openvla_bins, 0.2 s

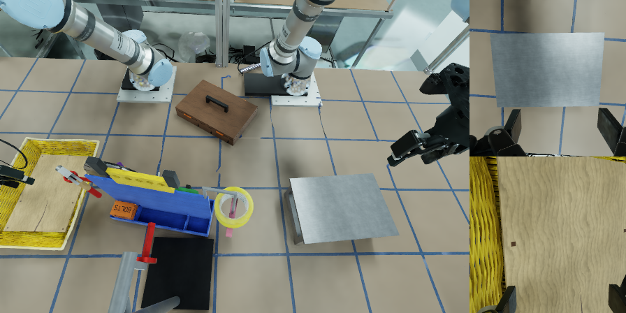R -718 95 758, 38 45 81, 92 -17 -34, 88. L 376 9 478, -5 49 87, 99 -5 9, 76. Camera 813, 5 -48 -87

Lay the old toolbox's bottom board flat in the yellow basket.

125 120 113 128 129 128 254 128 128 128 128 128 128 221
